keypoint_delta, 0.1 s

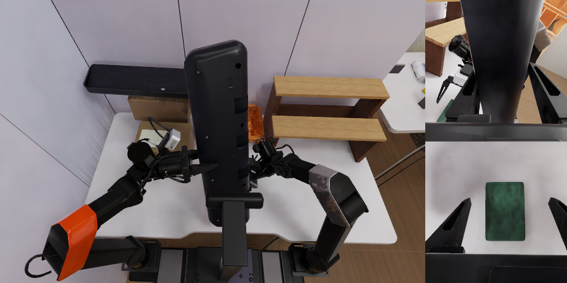R 84 817 367, -73 68 3, 4 0 100, 92. L -3 555 306, 99 -3 14, 12 -41 -90, 53. Camera 901, 0 84 55, 100 1 0

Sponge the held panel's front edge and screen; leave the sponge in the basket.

R501522498502502494502506502 L495488497495507535506471463
